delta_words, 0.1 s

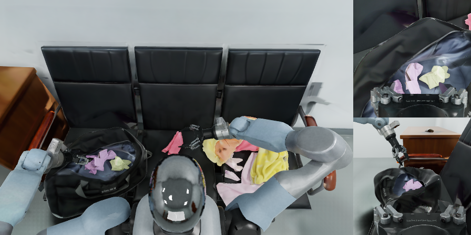R 7 891 494, -92 40 4, 4 0 100, 84. L -480 994 458, 24 85 47, 89 0 -45, 91. Camera 1231, -1 82 57, 100 1 0

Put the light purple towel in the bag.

done
